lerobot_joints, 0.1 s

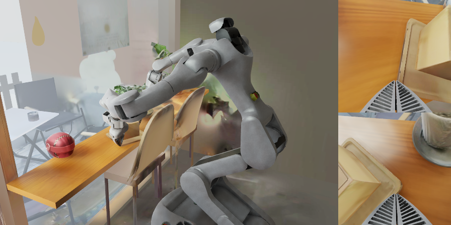R joints 42 -31 -119 -76 127 -41 -12, 585 -52 22, 18 32 -93, 41 -88 -23, 0. L joints 23 71 43 -111 -120 46 35, 498 198 21, 34 -34 -88, -9 -94 32, 0. Base. Camera -551 1202 728, 54 -77 -34, -82 -58 0
{"right_j1.pos": 41.7, "right_j2.pos": -30.9, "right_j3.pos": -119.5, "right_j4.pos": -75.7, "right_j5.pos": 126.8, "right_j6.pos": -41.1, "right_j7.pos": -11.6, "right_grip.pos": 0, "left_j1.pos": 22.6, "left_j2.pos": 70.9, "left_j3.pos": 43.3, "left_j4.pos": -110.9, "left_j5.pos": -119.7, "left_j6.pos": 45.6, "left_j7.pos": 34.9, "left_grip.pos": 0, "forward.pos": 0.0, "left.pos": 0.0, "turn_left.pos": 0.0}

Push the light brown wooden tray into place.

{"right_j1.pos": 41.5, "right_j2.pos": -30.3, "right_j3.pos": -119.3, "right_j4.pos": -75.2, "right_j5.pos": 127.1, "right_j6.pos": -41.0, "right_j7.pos": -12.0, "right_grip.pos": 0, "left_j1.pos": 23.0, "left_j2.pos": 71.2, "left_j3.pos": 43.2, "left_j4.pos": -111.2, "left_j5.pos": -119.8, "left_j6.pos": 45.3, "left_j7.pos": 34.9, "left_grip.pos": 0, "forward.pos": 0.0, "left.pos": 0.0, "turn_left.pos": 0.0}
